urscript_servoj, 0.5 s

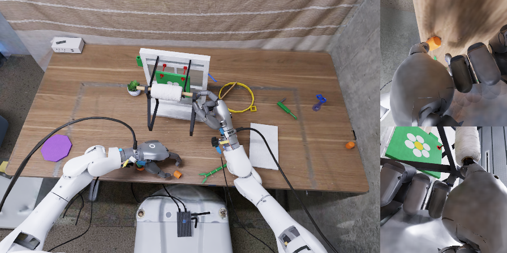R joints -54 -33 -35 -87 22 47 -9, 511 -53 276, 14 90 41, -99 14 2, 9, tips -32 -156 228, -28 -171 228, -14 -149 135, 6 -152 126, 27 -155 120. L joints 61 42 19 -107 34 -34 -30, 342 29 40, -28 -42 -86, 83 -56 0, 39, tips -43 142 233, -44 189 233, -9 138 133, 10 140 129, 36 142 125. Camera 72 -47 947, 45 1 -89, 2 -100 0
servoj([-0.9399, -0.5754, -0.6156, -1.5212, 0.3836, 0.8228, -0.1527]) # right
rq_move(230) # right
set_thumb([-0.032, -0.156, 0.228]) # right
set_index([-0.028, -0.171, 0.228]) # right
set_middle([-0.014, -0.149, 0.135]) # right
set_ring([0.006, -0.152, 0.126]) # right
set_little([0.027, -0.155, 0.120]) # right
servoj([1.0637, 0.7384, 0.3348, -1.8653, 0.6015, -0.5994, -0.5235]) # left
rq_move(149) # left
set_thumb([-0.043, 0.142, 0.233]) # left
set_index([-0.044, 0.189, 0.233]) # left
set_middle([-0.009, 0.138, 0.133]) # left
set_ring([0.010, 0.140, 0.129]) # left
set_little([0.036, 0.142, 0.125]) # left

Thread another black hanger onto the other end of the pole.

servoj([-0.9313, -0.5526, -0.6233, -1.5174, 0.3598, 0.8082, -0.1679]) # right
rq_move(255) # right
rq_move(141) # left
set_index([-0.043, 0.188, 0.233]) # left
